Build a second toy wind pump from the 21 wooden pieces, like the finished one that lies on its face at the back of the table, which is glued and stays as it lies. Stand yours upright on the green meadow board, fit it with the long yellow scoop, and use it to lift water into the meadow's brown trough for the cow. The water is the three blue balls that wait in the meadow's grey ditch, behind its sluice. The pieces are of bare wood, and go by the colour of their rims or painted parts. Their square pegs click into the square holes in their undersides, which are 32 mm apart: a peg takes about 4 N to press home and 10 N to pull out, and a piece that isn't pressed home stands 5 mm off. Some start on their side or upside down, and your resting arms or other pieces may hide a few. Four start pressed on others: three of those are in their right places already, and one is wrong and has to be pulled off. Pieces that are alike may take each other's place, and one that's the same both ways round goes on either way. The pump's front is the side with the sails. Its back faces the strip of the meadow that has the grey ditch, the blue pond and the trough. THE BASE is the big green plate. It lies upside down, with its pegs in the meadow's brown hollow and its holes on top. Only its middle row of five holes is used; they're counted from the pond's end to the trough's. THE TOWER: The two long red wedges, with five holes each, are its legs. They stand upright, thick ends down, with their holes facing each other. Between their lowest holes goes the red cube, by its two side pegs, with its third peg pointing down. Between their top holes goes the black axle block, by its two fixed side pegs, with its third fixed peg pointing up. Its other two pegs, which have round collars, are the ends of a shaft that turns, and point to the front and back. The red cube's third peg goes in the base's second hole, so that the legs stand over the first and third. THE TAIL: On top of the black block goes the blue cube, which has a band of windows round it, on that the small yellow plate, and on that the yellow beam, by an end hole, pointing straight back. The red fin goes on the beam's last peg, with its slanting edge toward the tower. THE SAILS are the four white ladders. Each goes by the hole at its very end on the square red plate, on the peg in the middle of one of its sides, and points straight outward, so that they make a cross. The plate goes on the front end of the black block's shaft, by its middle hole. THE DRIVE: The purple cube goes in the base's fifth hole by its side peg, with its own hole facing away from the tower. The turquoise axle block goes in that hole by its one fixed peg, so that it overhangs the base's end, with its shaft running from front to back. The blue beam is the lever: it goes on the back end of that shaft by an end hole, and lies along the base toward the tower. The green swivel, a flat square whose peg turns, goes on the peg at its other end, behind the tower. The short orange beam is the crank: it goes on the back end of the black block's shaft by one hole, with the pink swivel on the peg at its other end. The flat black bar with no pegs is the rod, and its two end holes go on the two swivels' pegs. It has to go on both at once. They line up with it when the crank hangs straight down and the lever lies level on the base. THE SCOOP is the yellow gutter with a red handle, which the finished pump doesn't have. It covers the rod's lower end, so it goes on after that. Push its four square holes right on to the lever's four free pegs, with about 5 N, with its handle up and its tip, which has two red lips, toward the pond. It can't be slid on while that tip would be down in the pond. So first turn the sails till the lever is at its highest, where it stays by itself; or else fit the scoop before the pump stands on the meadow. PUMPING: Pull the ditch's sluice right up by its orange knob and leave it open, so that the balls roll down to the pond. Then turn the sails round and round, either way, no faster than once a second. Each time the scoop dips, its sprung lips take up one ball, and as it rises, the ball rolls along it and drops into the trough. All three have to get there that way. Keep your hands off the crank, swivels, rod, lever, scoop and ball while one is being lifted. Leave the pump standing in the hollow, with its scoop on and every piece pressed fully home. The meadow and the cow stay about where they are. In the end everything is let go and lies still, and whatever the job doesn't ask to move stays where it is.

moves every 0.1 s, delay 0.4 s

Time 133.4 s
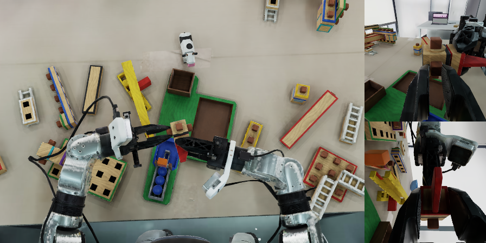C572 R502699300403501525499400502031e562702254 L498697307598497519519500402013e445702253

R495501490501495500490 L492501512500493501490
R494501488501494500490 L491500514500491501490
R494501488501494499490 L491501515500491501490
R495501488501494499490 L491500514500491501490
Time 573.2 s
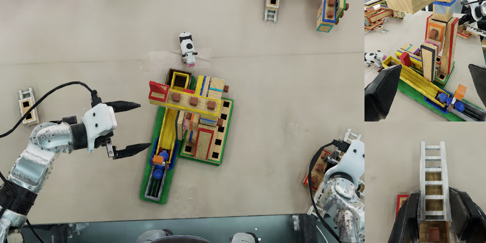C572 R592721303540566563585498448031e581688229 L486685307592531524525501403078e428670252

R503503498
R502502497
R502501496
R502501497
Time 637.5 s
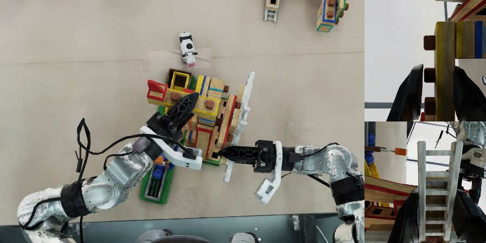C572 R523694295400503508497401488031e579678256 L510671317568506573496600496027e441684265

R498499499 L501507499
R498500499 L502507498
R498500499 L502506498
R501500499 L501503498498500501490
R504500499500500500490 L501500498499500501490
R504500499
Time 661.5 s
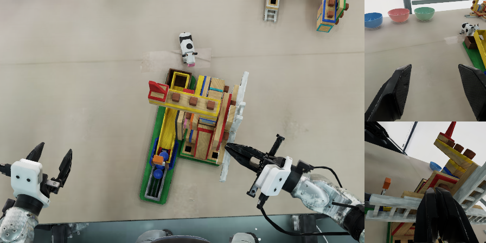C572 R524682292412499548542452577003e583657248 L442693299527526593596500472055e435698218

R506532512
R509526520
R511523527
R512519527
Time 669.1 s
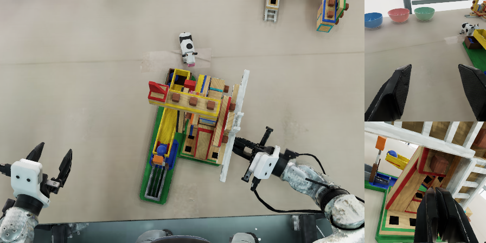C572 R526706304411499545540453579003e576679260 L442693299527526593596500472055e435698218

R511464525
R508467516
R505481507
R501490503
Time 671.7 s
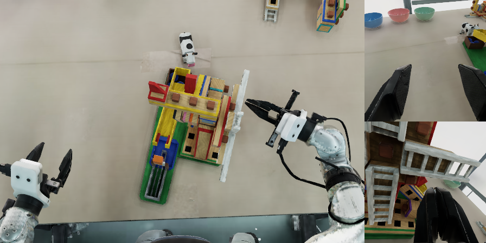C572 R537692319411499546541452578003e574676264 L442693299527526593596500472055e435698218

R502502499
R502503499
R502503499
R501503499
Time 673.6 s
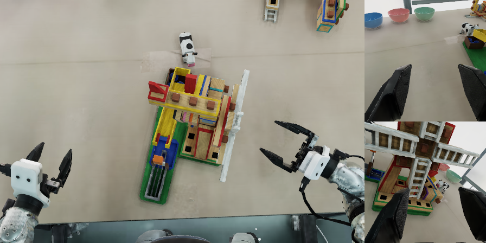C572 R548695301412499548543454577059e582673251 L442693299527526593596500472055e435698218

R503501488
R501498491
R502501490
R502502489
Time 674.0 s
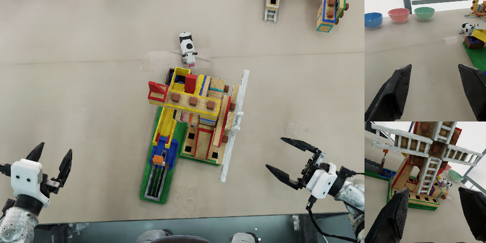C572 R550697293413498548544455578059e584673247 L442693299527526593596500472055e435698218

R502503490
R502502491
R502502494e501502492
R501502496e501502493
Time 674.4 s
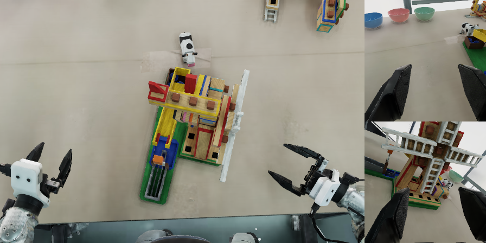C572 R551697290412498548543453577059e585673244 L442693299527526593596500472055e435698218

hold
R498500499
R499503497
R499503497
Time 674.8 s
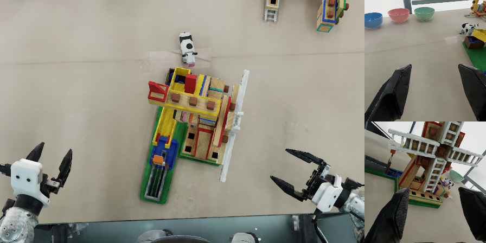C572 R552697288412498548544454577059e585673243 L442693299527526593596500472055e435698218

R499502498
R499501499
R500501499
hold
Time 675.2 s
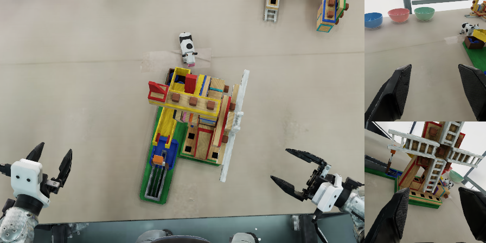C572 R552697288412498548543453577059e585673242 L442693299527526593596500472055e435698218

hold
hold
hold
hold
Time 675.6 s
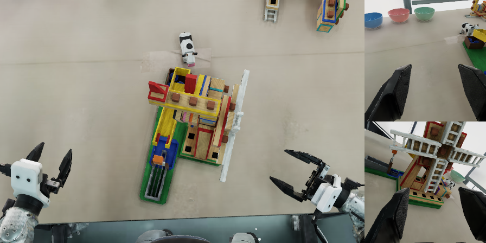C572 R552698288412498547542454578059e585673242 L442693299527526593596500472055e435698218

hold
hold
hold
hold
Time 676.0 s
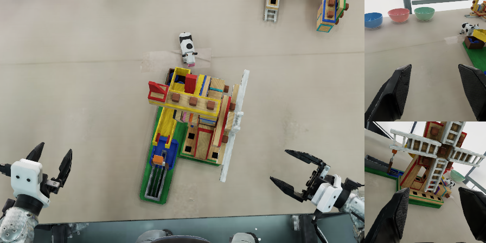C572 R552698288412498547542454578059e585673242 L442693299527526593596500472055e435698218

hold
hold
hold
hold
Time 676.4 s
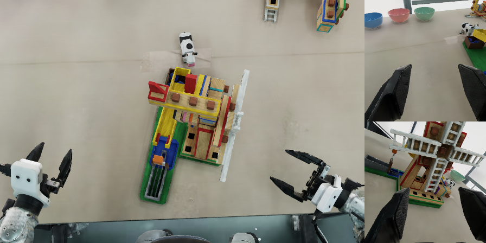C572 R552698288412498547542454578059e585673242 L442693299527526593596500472055e435698218

hold
hold
hold
hold
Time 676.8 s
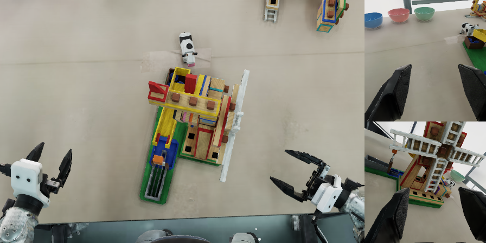C572 R552698287412498547542454578059e585673242 L442693299527526593596500472055e435698218

done
